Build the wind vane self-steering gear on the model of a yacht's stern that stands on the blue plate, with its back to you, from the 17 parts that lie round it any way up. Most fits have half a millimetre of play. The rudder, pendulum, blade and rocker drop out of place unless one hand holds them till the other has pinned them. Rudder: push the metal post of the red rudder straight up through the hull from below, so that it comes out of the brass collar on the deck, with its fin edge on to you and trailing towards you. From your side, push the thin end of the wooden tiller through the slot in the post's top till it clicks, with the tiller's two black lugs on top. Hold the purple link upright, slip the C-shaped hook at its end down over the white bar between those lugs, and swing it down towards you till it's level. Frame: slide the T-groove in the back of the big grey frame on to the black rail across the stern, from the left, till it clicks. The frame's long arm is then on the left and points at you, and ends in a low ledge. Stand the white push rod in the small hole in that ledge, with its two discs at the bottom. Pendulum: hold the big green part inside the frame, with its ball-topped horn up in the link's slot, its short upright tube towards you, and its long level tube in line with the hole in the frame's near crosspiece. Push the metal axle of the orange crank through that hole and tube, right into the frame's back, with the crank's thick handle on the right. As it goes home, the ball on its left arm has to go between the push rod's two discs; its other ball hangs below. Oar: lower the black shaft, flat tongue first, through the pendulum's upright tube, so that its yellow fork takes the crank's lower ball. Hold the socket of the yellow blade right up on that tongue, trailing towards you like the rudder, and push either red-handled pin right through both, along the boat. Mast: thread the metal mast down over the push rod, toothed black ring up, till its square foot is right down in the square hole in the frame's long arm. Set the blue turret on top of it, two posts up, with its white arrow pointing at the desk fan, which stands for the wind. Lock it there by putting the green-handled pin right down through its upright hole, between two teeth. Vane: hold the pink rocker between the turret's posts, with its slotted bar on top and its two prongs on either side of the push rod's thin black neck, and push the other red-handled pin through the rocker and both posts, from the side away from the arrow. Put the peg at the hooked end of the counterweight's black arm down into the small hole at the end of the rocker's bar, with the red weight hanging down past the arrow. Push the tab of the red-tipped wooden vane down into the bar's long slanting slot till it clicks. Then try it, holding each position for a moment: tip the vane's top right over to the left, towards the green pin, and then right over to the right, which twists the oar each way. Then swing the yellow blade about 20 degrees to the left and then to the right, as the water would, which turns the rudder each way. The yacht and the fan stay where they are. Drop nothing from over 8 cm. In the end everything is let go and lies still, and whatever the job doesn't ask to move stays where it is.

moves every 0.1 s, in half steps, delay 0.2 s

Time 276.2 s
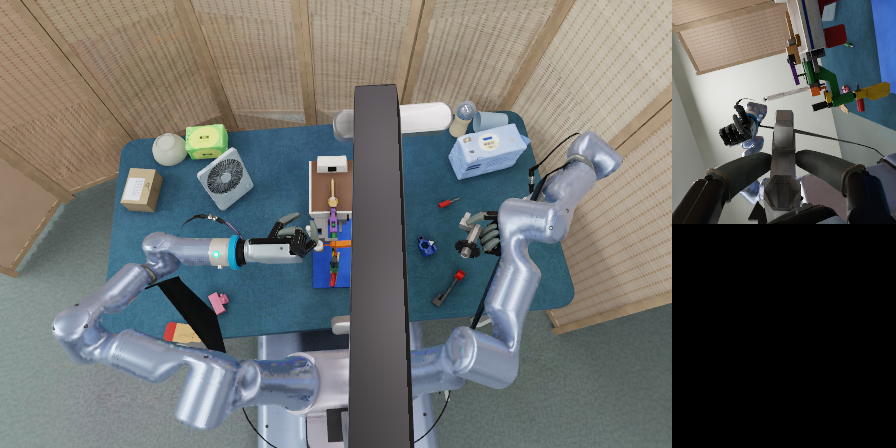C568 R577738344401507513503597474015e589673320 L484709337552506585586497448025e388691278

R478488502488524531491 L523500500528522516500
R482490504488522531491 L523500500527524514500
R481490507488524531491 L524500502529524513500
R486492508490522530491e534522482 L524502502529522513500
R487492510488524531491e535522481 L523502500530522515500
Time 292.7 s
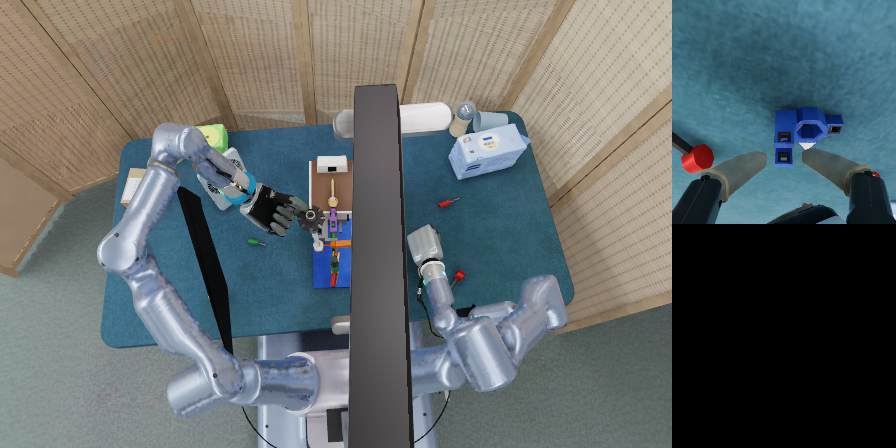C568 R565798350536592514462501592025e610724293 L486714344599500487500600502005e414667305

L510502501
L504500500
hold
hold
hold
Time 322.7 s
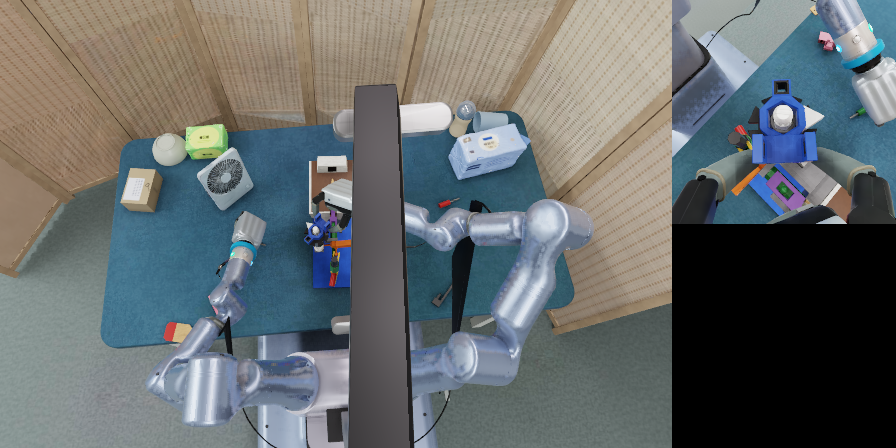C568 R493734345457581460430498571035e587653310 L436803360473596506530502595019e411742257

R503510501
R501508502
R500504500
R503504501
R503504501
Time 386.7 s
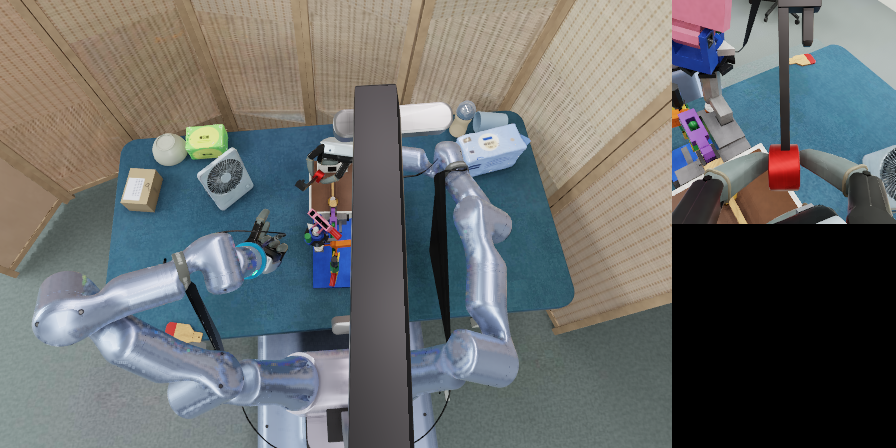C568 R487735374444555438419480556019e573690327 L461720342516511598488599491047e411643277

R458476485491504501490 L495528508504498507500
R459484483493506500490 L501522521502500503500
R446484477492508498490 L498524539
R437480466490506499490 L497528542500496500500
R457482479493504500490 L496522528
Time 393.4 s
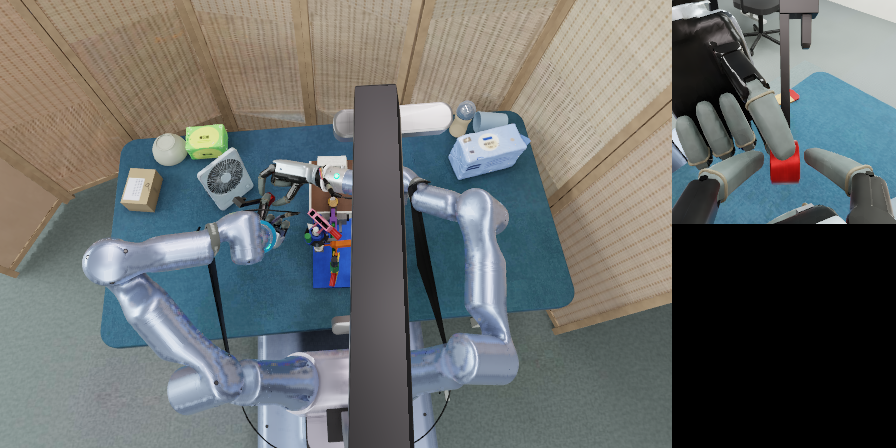C568 R459732360438545436426495567029e569681327 L460734360508508599484598494029e415654297

R511492510
R511490514
R510490513
R510490513
R512492512
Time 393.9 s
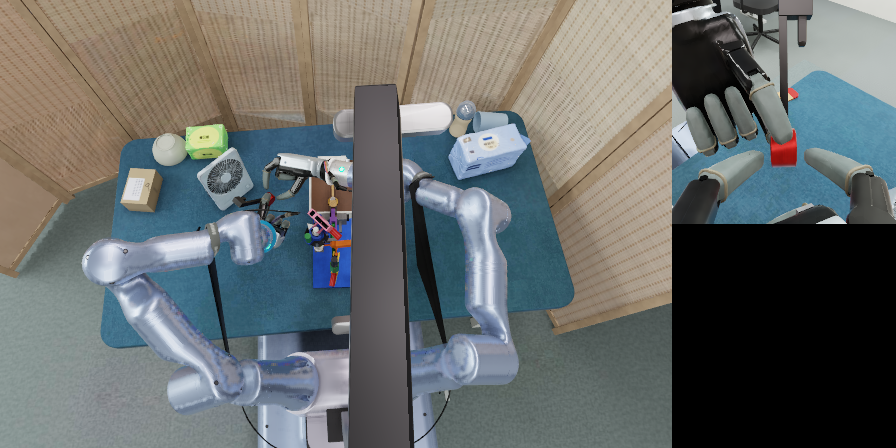C568 R462730363438545436426495568029e569679327 L460734360508508599484598494029e415654297

R511492510
R507494508
R503496505
hold
hold
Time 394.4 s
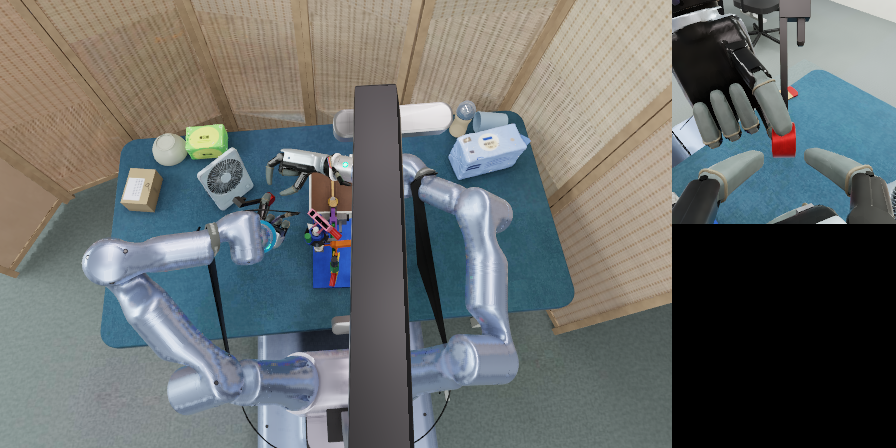C568 R464729365438546436426495567029e569677326 L460734360508508599484598494029e415654297

hold
R531500505503504498496 L489510505500492496490
R559504509505506497500 L476518507498484492490
R569504514502508496500 L471524506495484491490
R567508506504510495500 L477522505495482489490
R569512498506512494500 L479520504494478487490
R571514497502512496500 L483518503494478487490
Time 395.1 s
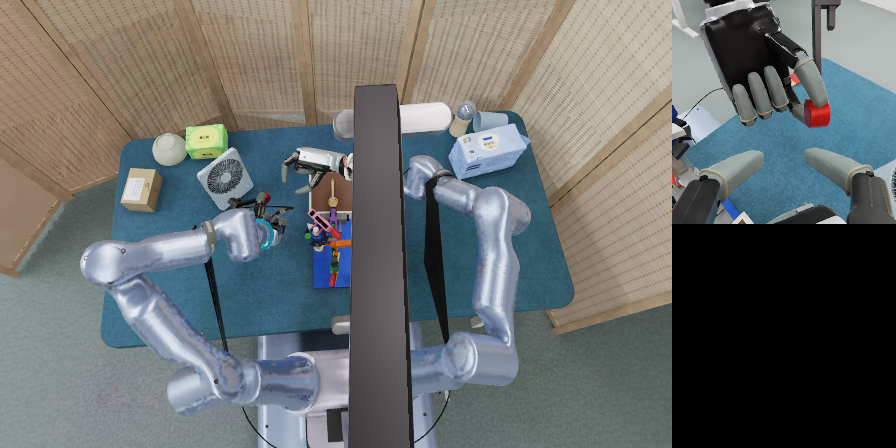C568 R473730366438549439428494569029e576675325 L457735362501508600489599492029e414656297

R571516497504514495500 L485516502493476488490
R569518493506516494500 L487514501493478488490
R568516492504516495500 L487514501494478487490
R568516492503516493500 L488514500494478487490
R568518489505518492500 L492512498493478488490
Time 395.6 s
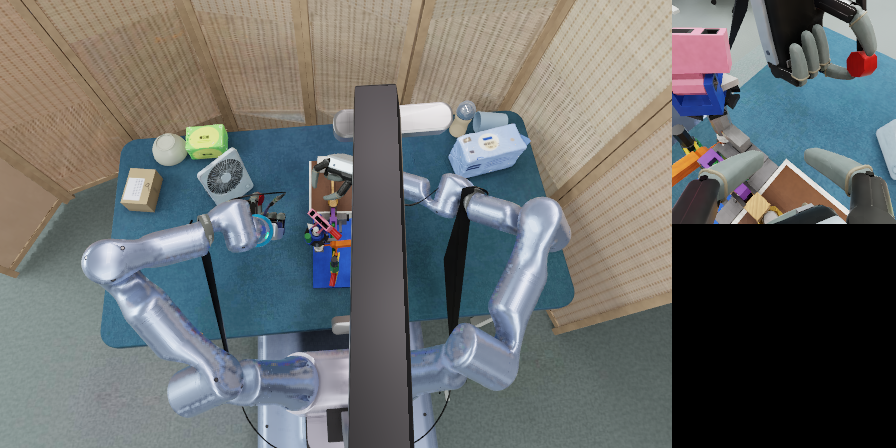C568 R490734365436558450435493575029e594677319 L452739363482513597502599487029e413658298

R563518485504518495500e580668416 L492512498493478488490
R562520483502522496500e560664410 L492512498494480487490
R574524499514524489500e539622411 L492512498494478487490
R576526498514522489500 L492512498493478488490
R565522488511518491500 L495510496493478488490
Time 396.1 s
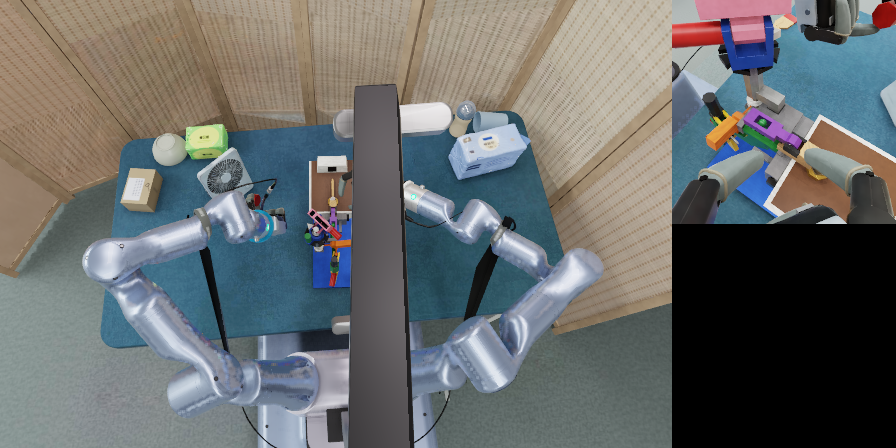C568 R506739362434565462444492583029e613703303 L450741363465520592516598485029e412659299

R567522487511520491500 L494510494493478488490
R565522488511518491500 L494512494494480490490
R565522488511518491500 L494512494493478488490
R567522487511520491500 L496512493493478488490
R565522488511520491500 L498510492494478487490
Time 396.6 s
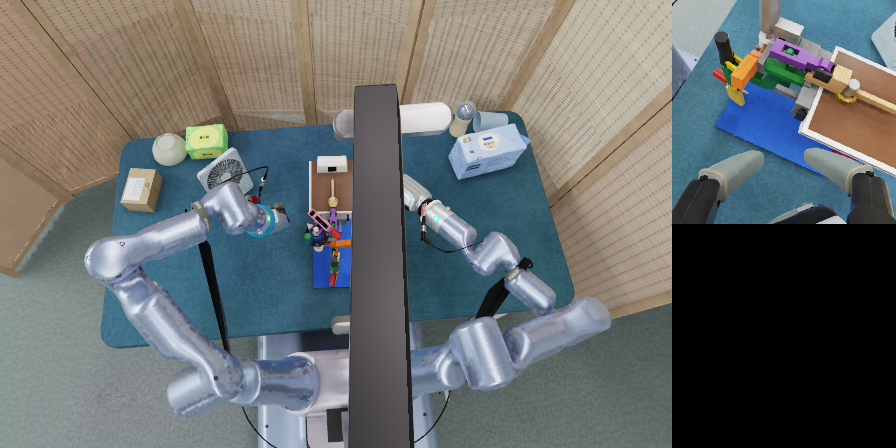C568 R526746360437576483460487591029e618718281 L448743363449529581531594485029e412661300

R564524494511518491500 L500510493494478487490
R566526497509516492500 L500510493493478488490
R562526498509516492500 L500508493493480488490
R563526492509516492500e478524425 L502508492493480488490
R564524487509518492500 L501510490493478488490
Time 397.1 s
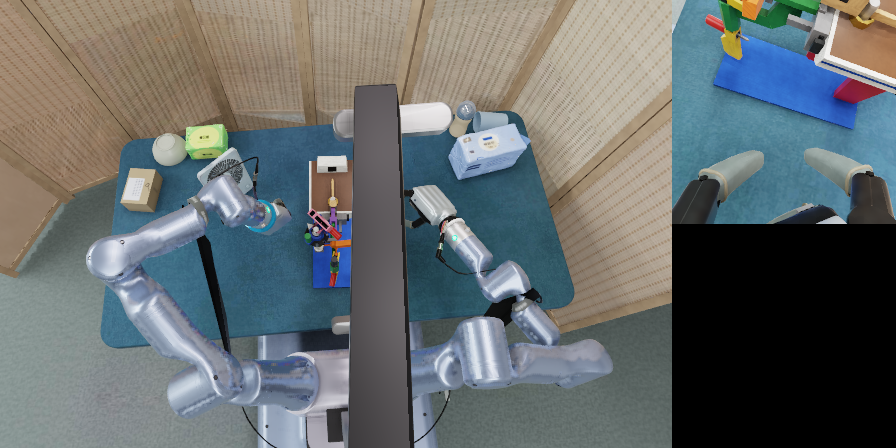C568 R543753359443582500473480594029e617725262 L447744361438539568543589488029e412662300

R561520484509518495500 L502510492493478488490
R561518481510516494500 L502508492493478488490
R565516479510516494500 L504508491493478488490e504496500
R567518480509518492500 L505508490493480488490
R565520484509516492500 L505504492493478488490
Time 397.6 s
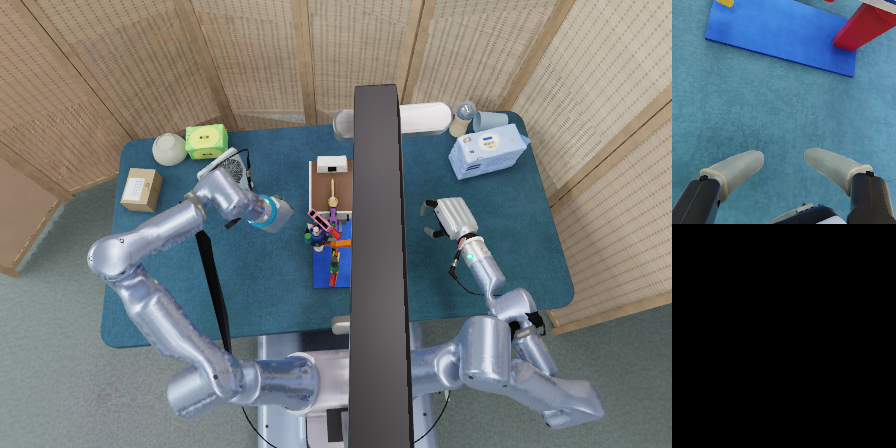C568 R559758355451586516484474595029e611728243 L447746360430549552554584493029e412662301

R567522487508514493500 L505504492493478488490
R565524488508514493500 L506506491493480488490
R565524488508512493500 L510506489490478487490
R567524487507510496500 L510504489490478487490
R567522487505510497500 L510504489493480488490
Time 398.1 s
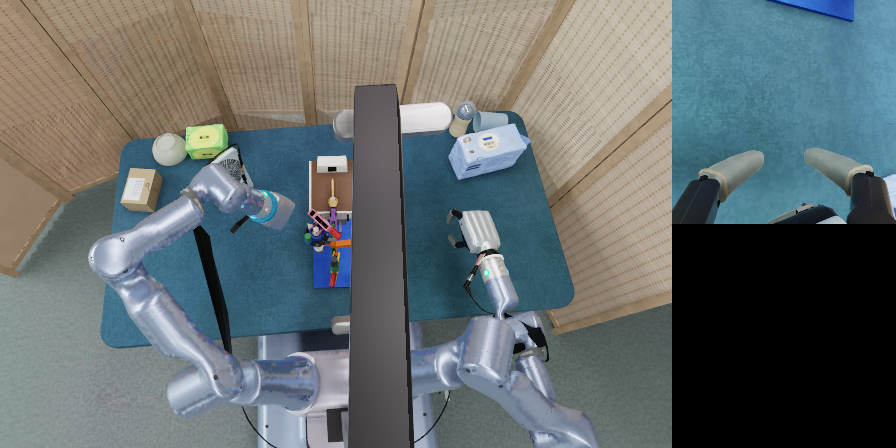C568 R576764352460587528494467594029e605727231 L448747358428560535564577500029e412662301

R539514491502506496500 L513504487492476486490
R512504497 L516502488488470484490
L519502489487468482490
L522500486487468482490
L523500488487470482490
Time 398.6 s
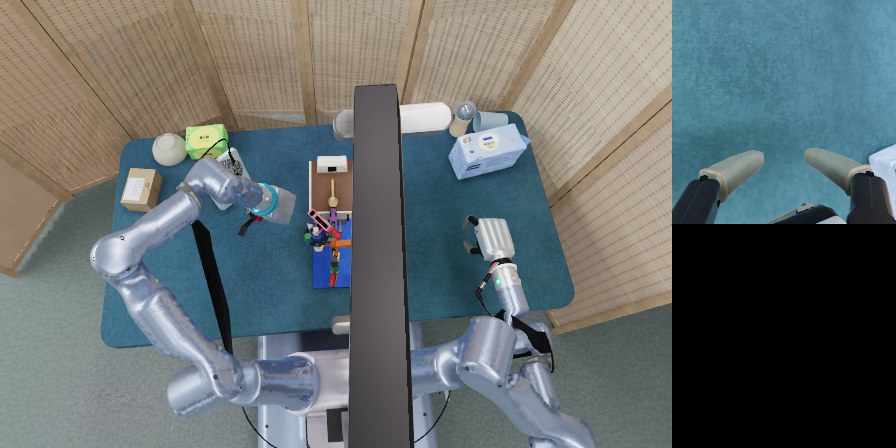C568 R586767350464587532498465593029e604725229 L451747355430570512571569511029e413663302

L524498490489470481490
L527496491487470482490
L528494492487470482490
L530492491487470482490
L530492491486470481490
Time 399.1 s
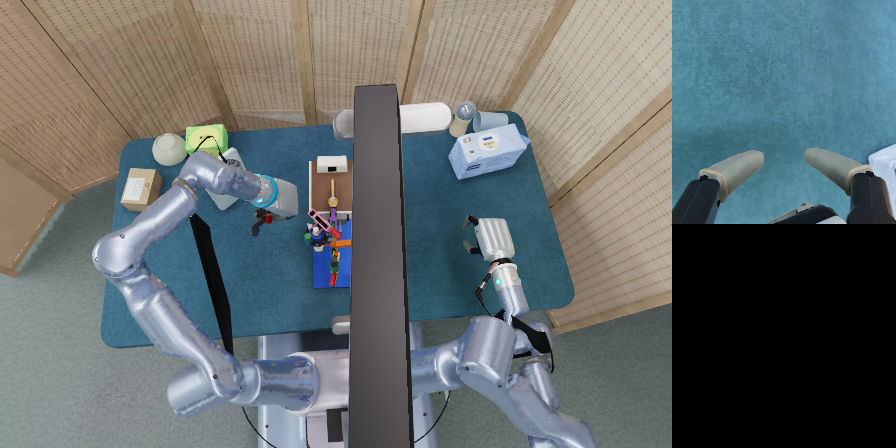C568 R586767350464587532498464593029e604725229 L457746353443581485577559525029e413664302

L530490496486470481490
L532490495485470483490
L535488495485470483490
L537486499486470481490
L536484502486470481490
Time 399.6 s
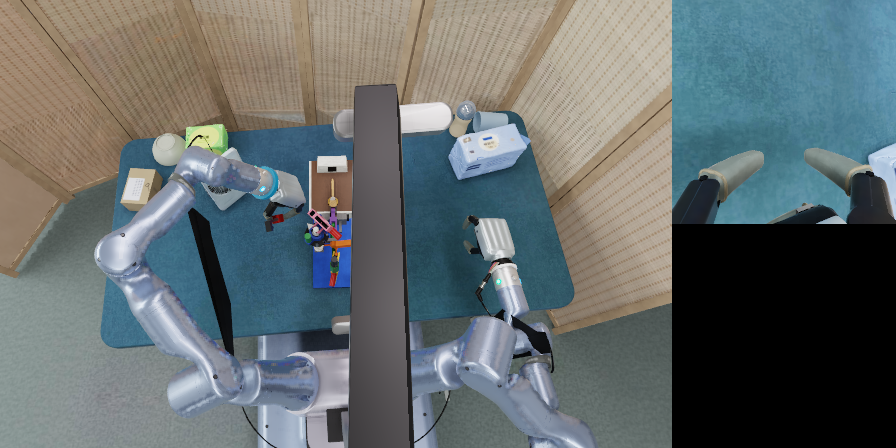C568 R586767350464587532498464593029e603725228 L464743352461585464576552539029e413664303

L536484502484472482490
L539484502484472482490
L542484500484472482490
L540488501487474482490
L537490503488478484490
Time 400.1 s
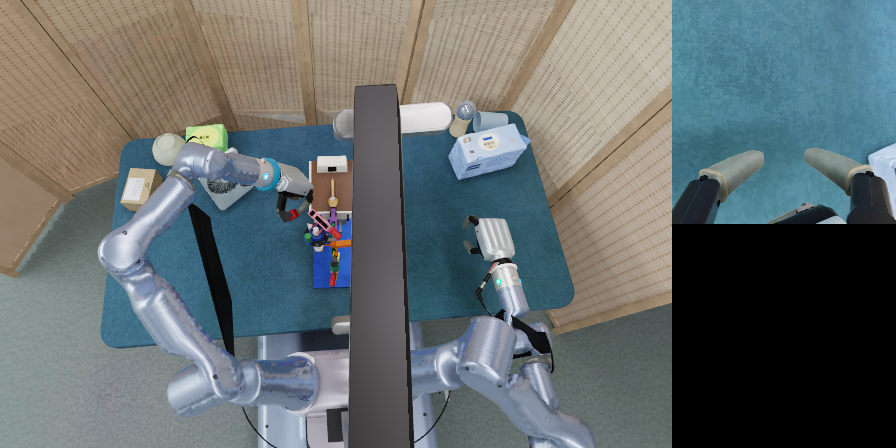C568 R586767350464587532498464593029e603725228 L474738352491582444571545554029e414664304

L531494500490482487490
L516498500493490492490
L513502499495494496490
L515506498495494496490
L518508496495496496490
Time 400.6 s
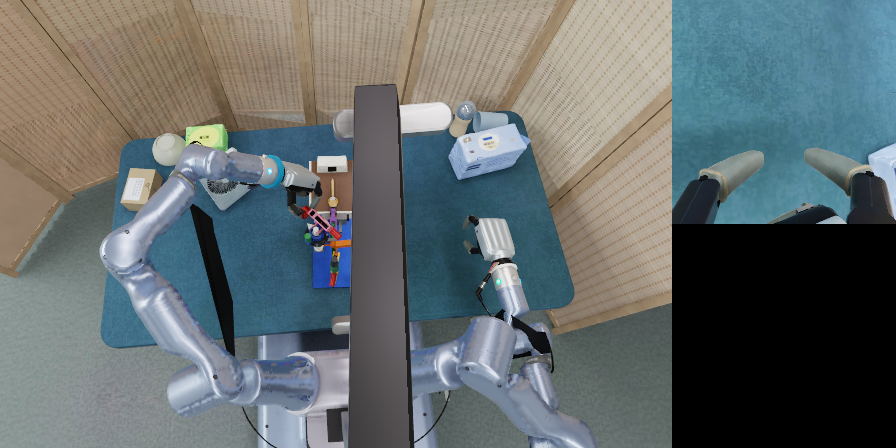C568 R586767350464587532498464593029e603725228 L482736353509578438566542562029e415665304

L516508495495494496490
L517506497497494495490
L514506496497496495490
L511504498495494496490
L505506497
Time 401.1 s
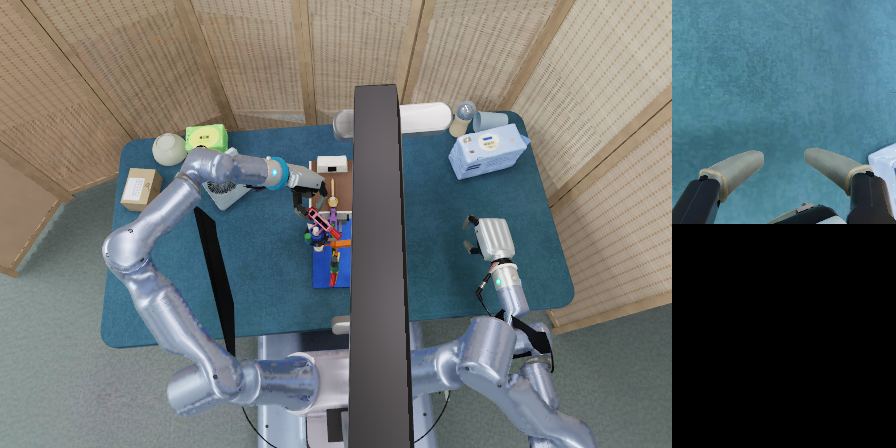C568 R586767350464587532498464593029e603725228 L485737352514576436565541564029e415665305

L503504498
L503502498
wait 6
L503504501
L505508501
L505510504
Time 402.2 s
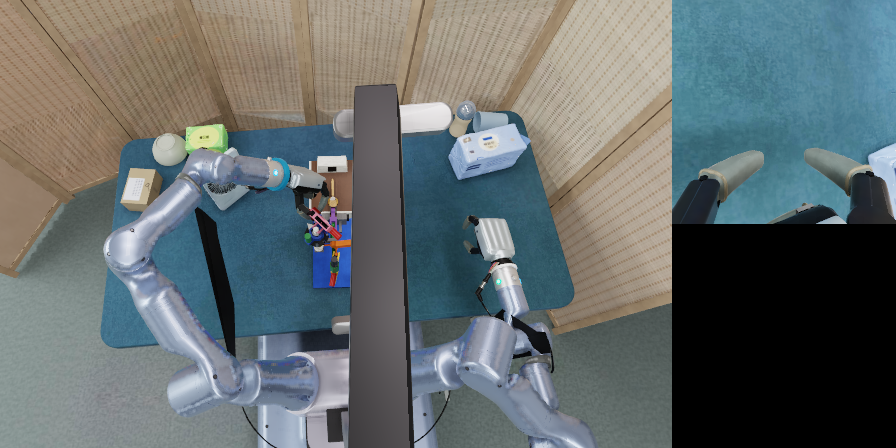C568 R586767350464587532498464593029e603725228 L487737352517574435564542564029e416666305

L503510505
L501512506
L502512503
L502512503
L500512504
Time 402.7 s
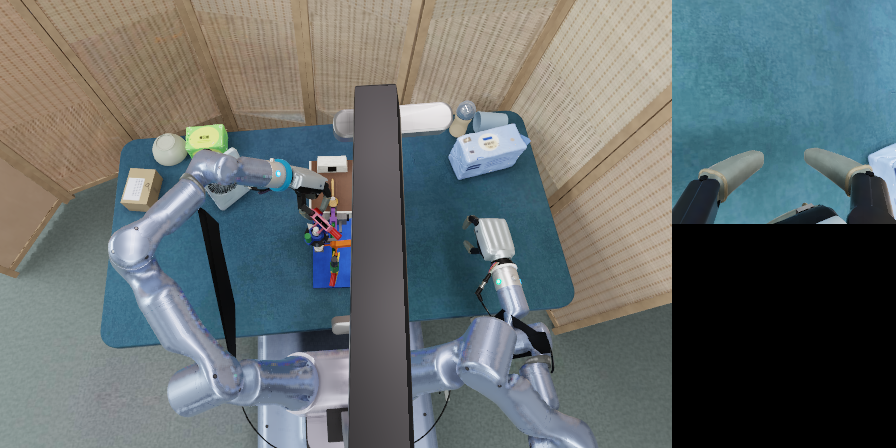C568 R586767350464587532498464593029e603725228 L488740353517574435564542564029e416667306

L499508503
hold
hold
hold
L499506503
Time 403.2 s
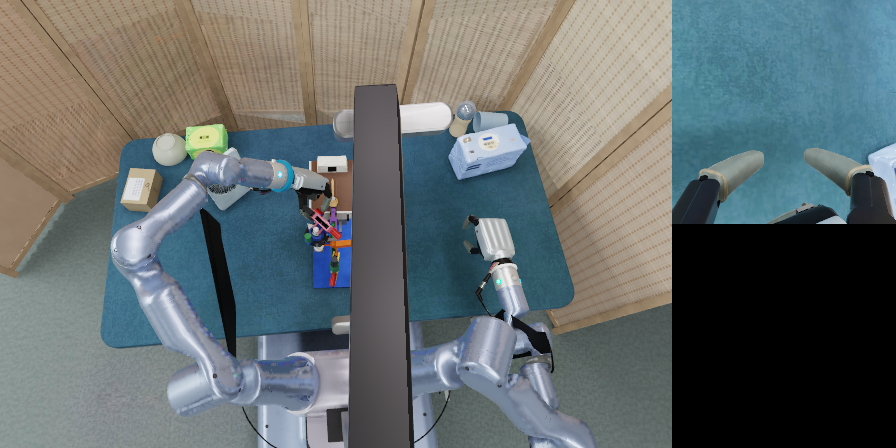C568 R586767350464587533498464593029e603725228 L488741353517574435564542564029e417668307

L501510502
L501512502
L502512503
L502512503
L502510503
L501506502
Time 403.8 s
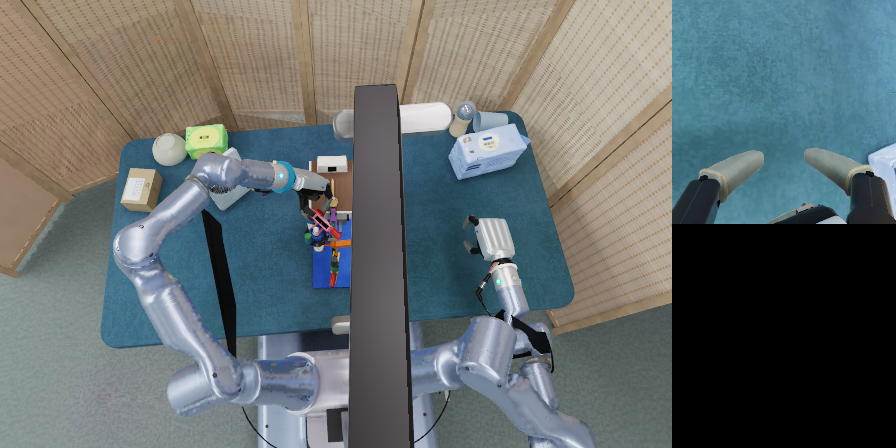C568 R586767350464587533498464593029e603725228 L489744354517574435564542564029e417669308

hold
hold
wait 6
L497502499501502502521
L497502499501502502521
L497502499501500502516
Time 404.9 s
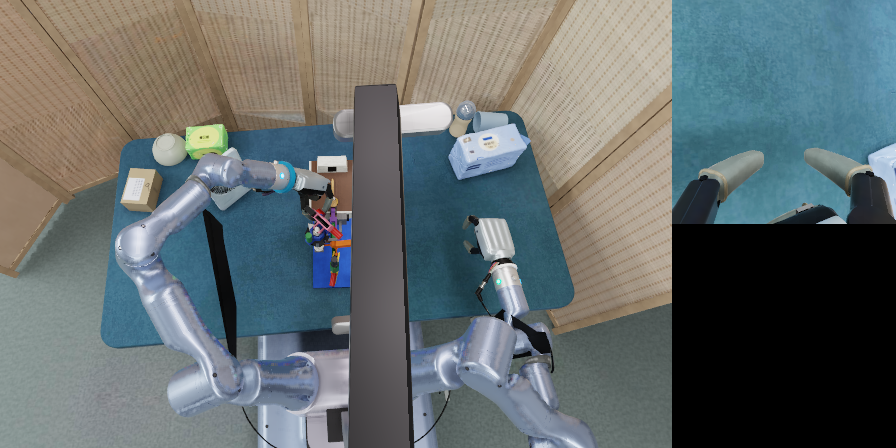C568 R586767350464587533498464593029e603725228 L489744354517574435564542565029e417670308

L502496499500500500505
L501494502
L501494502
L503496501
L503492505499498498500
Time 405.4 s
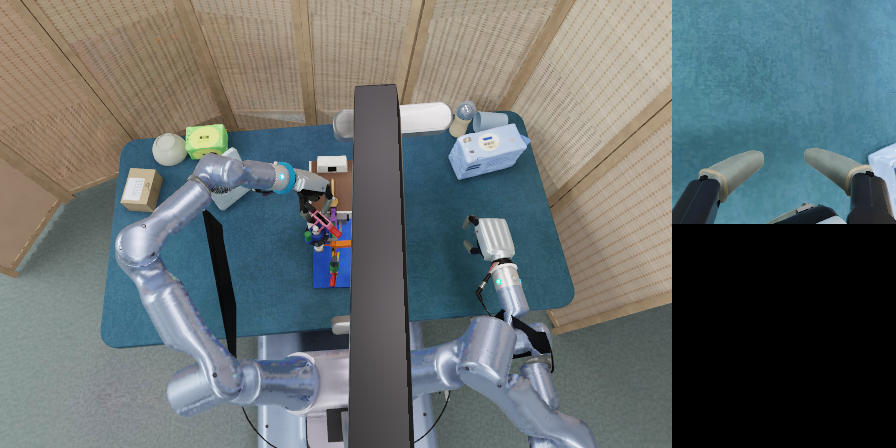C568 R586767350464587533498464593029e603725228 L488745354515575435564542564037e417670308

L503486510
L500480516
L499478517
L494468525
L493462530
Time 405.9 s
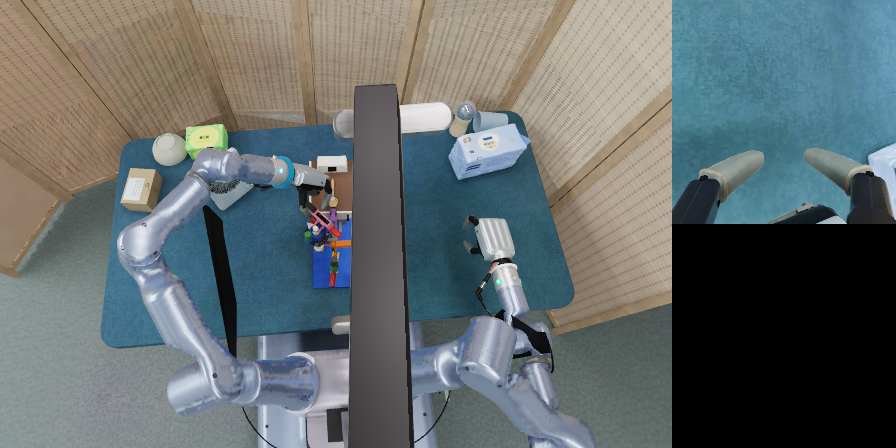C568 R586767350464587533498464593029e603725228 L488742357517575436563542565037e419669309

L498476520
L504494502
L503502493
hold
hold
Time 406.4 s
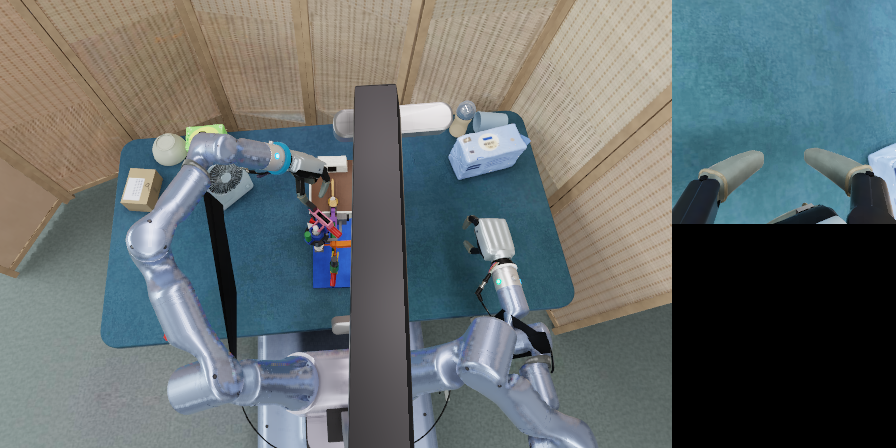C568 R586767350464587533498464593029e603725228 L487736361517574435564542565037e421669310

hold
hold
L476508484505500501500
L452514468511498503500
L446516469510496505500
L449518470513496506500
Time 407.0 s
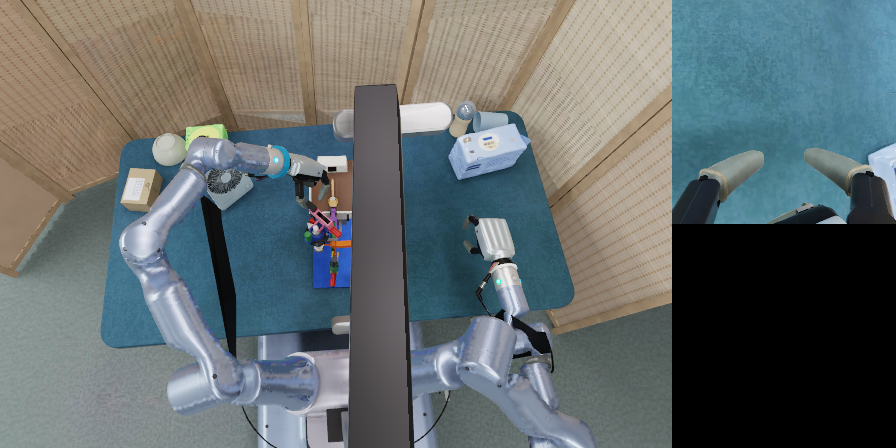C568 R586767350464587533498464593029e603725228 L486737359516575436564541565037e420669309

L449524463516496507500
L442528458514496508500
L443528460515494510500
L445528459518494510500
L445528459519496512500
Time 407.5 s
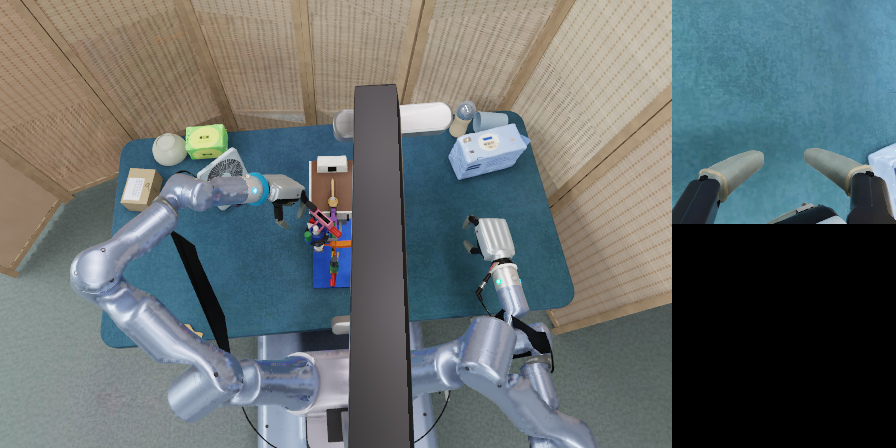C568 R586767350464587533498464593029e603725228 L472743348514583447560536572037e406661294

L442528458519494512500
L444528457520494514500
L445526459520494514500
L442522481518498515500
L436520502517496513500
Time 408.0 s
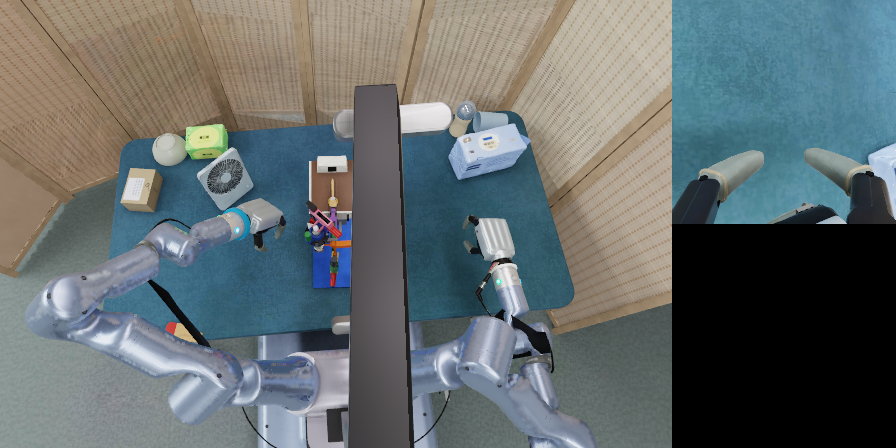C568 R586767350464587533498464593029e603725228 L458751337507592461552530580037e404651281

L437522508516494511500
L437526503513494511500
L437528503512496509500
L434532500511496510500
L436536492509496511508
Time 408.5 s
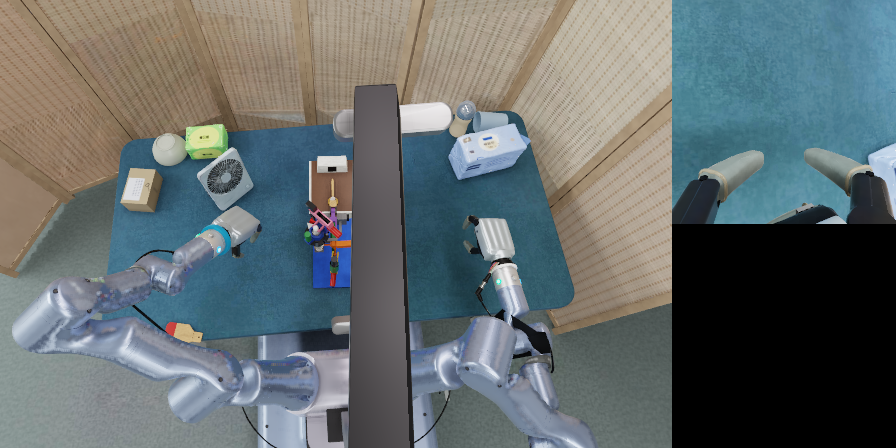C568 R586767350464587533498464593029e603725228 L442756337497597475547523585037e406647278

L441538487509496511508
L444540480508496509506
L448542473507494508510
L450544467508496509509
L454544463507496508506
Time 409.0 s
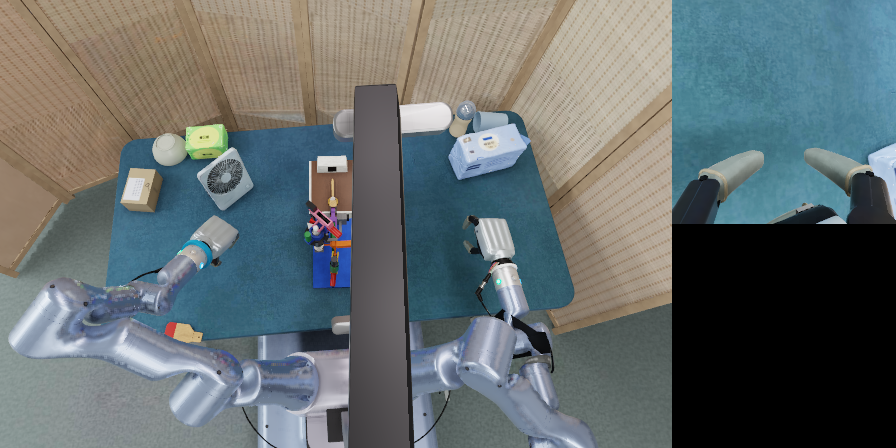C568 R586767350464587533498464593029e603725228 L426765335488598484542520589043e401654278

L461544456507496508509
L463544450508496509509
L470544446507494508507
L477540439507494508508
L484534435508496509507
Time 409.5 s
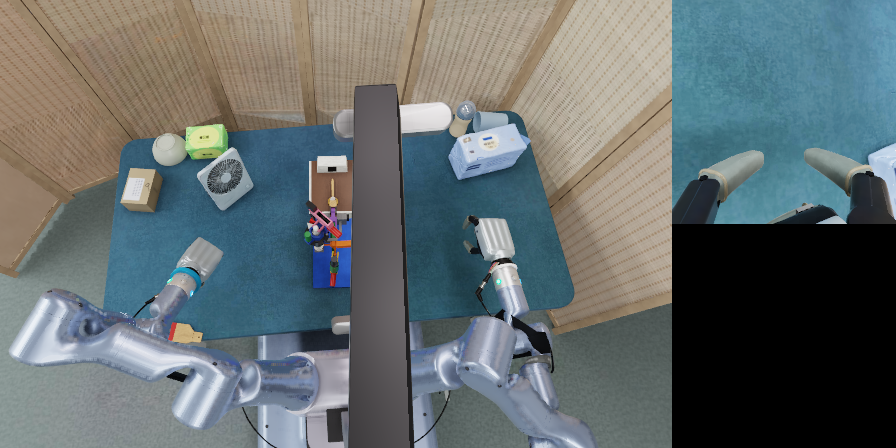C568 R586767350464587533498464593029e603725228 L415775327479597491538517591052e394664277

L487534433507496508506e474568473
L493526431508494509505e478572467
L496518428509494515505
L504516425510492513500
L502500426512490516500
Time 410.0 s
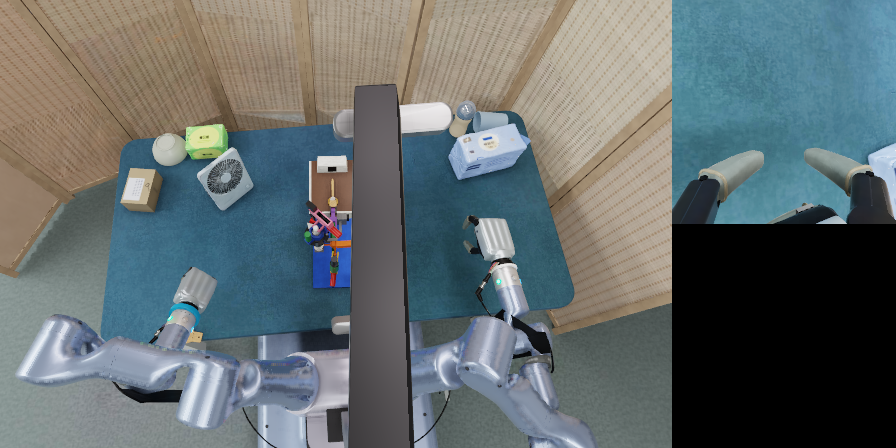C568 R586767350464587533498464593029e603725228 L409783309467594498533513593056e386682268

L497484429515488524500
L500486458510490513500
L485498464509490511500
L461498458513492525500
L475502466508492516500
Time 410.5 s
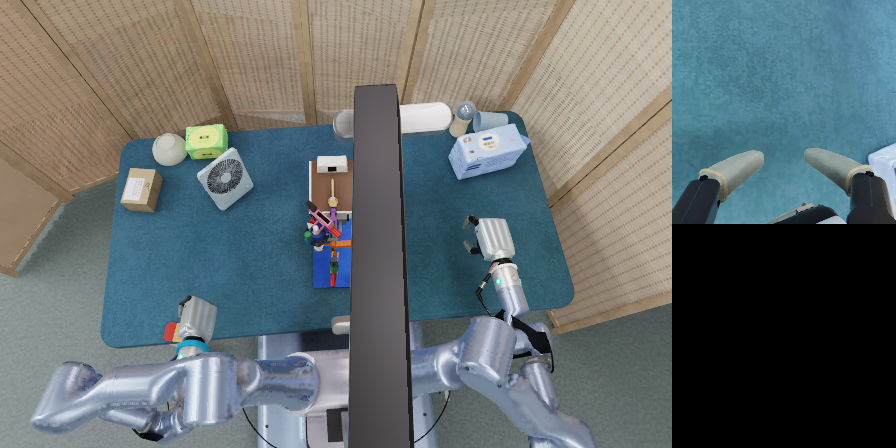C568 R586767350464587533498464593029e603725228 L408782295453588504525509596057e385697253

L475514471505494509500
L460524466507496512500
L452530456507494515500
L456532461507494515500
L456532466506496513500
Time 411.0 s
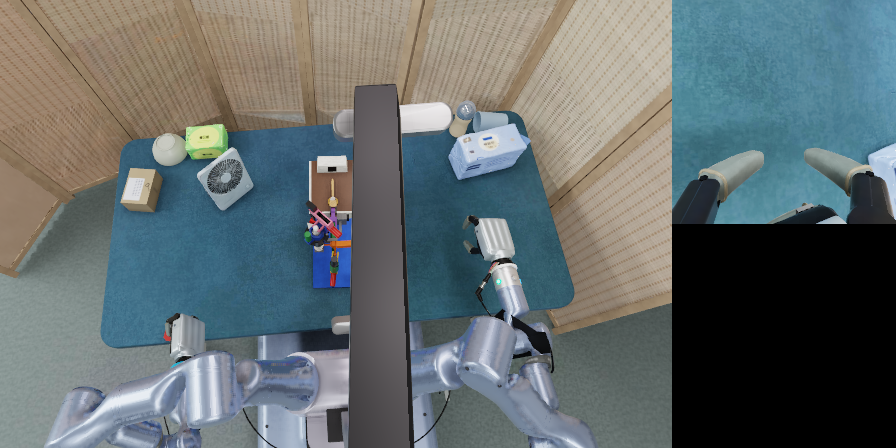C568 R586767350464587533498464593029e603725228 L397785285438578507518505598057e388706242

L462530469503496510500
L472522477502496508500
L481524493501498506500
L488524503
L491524505501498502500
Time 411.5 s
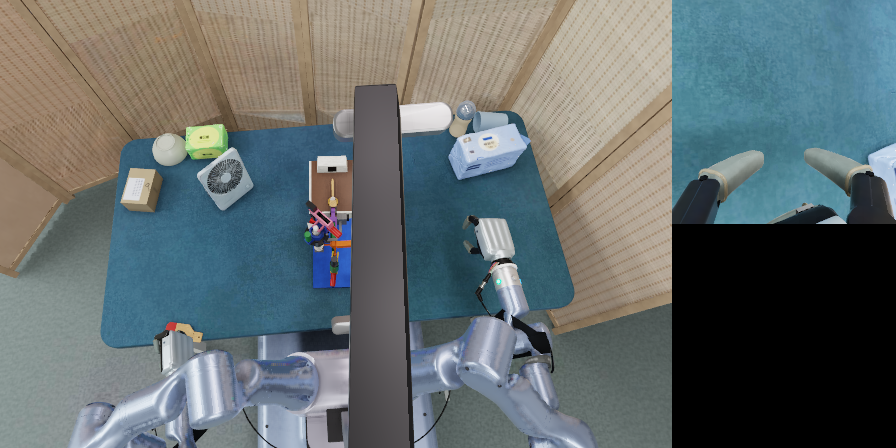C568 R586767350464587533498464593029e603725228 L387792277431572507514504599057e392713236

L494520506
L496518505
L496516505501500502500
L496514505
L499514505
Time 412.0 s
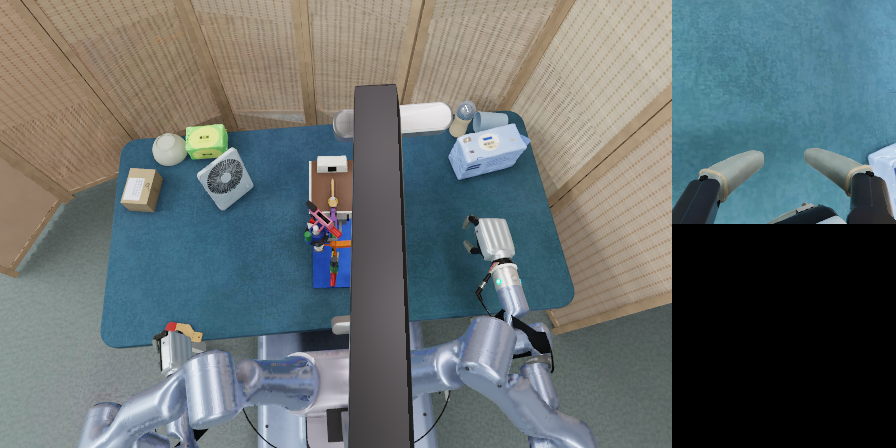C568 R586767350464587533498464593029e603725228 L385796278430571507513503599057e393716236

L496514505
L499510503
L501504502
L504502502
hold
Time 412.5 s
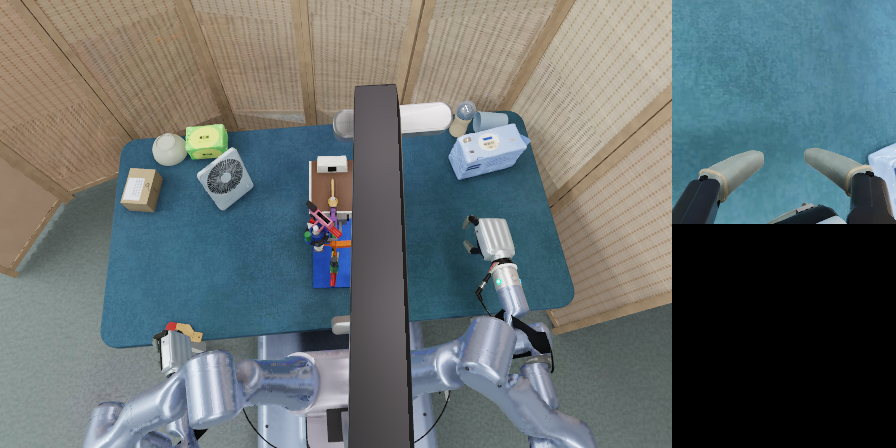C568 R586767350464587533498464593029e603725228 L383799279429570507513503599057e395719236

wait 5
L510516524501500502507
L519528542499498503507
L518524538500500500506
L513520529
L509520530
L511518526
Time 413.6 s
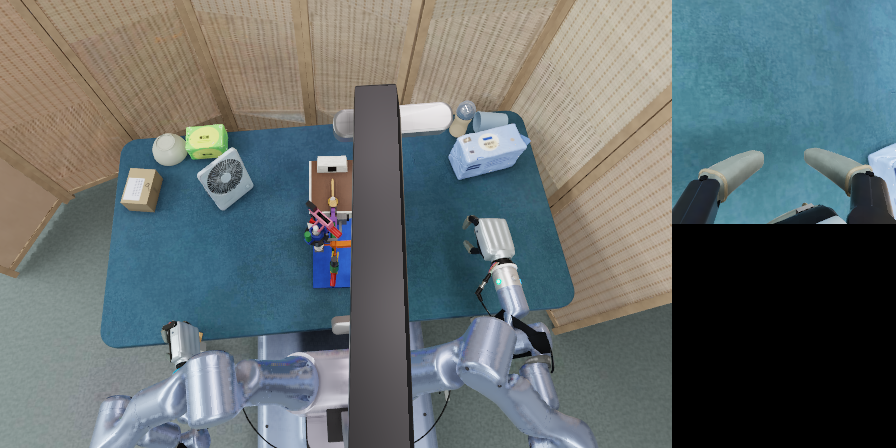C568 R586767350464587533498464593029e603725228 L386804286428569507513503599060e396723239

L501516518
L496516512
L495514510
L494512506
L492510502
